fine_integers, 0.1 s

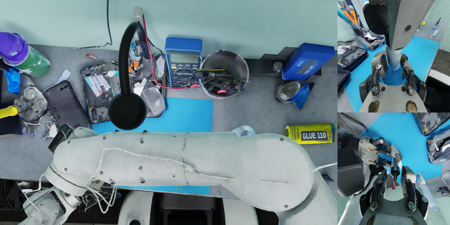R 260 184 106, -2 1 -100, 86 -52 -2, 39. L 263 177 40, 60 -80 -9, -80 -60 1, 33. Camera 290 1 890, 11 6 -99, 1 -100 -6
26004,18426,10624,-27227,-15364,200,3870,26341,17650,3977,17531,-8734,15932,3332

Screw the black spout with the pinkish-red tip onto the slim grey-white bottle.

26233,18274,10722,-23043,-21402,86,3824,26335,17660,3980,17543,-8732,15912,0
